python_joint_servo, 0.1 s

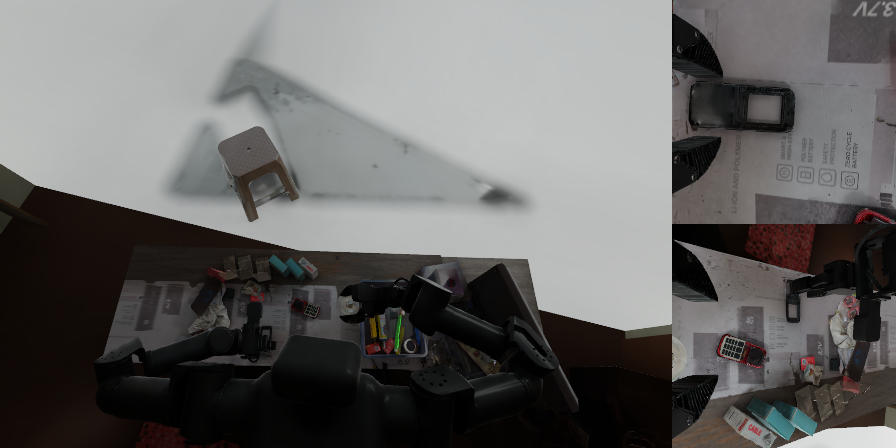R joints -35 -67 56 -141 -36 44 34, 271 -52 242, -2 67 -74, 100 2 -1, 65. L joints -6 71 -59 -126 112 22 61, 146 243 39, -1 0 -100, 6 -100 0, 54. Camera 72 -33 1373, 40 2 -92, 4 -100 0
right.servo_j([-0.619, -1.165, 0.976, -2.467, -0.626, 0.770, 0.597])
right.gripper.move(0.065)
left.servo_j([-0.103, 1.231, -1.036, -2.201, 1.957, 0.379, 1.070])
left.gripper.move(0.054)

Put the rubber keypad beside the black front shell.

right.gripper.move(0.066)
left.servo_j([-0.085, 1.220, -1.001, -2.264, 2.054, 0.227, 1.168])
left.gripper.move(0.032)
